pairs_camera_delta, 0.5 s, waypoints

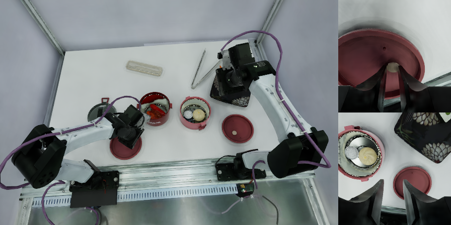R 224 -88 811, -12 -3 99, 97 -23 11, 34. L -169 143 907, 16 30 94, 83 47 -29, 20. Camera 888, -2 -46 -89

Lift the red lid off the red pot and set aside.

R: position x=+2 y=+0 z=+3 rotation rx=-0.7 ry=+0.9 rz=+0.2 grip=+1 | L: position x=-1 y=-5 z=+7 rotation rx=+1.3 ry=-1.1 rz=-0.6 grip=+16
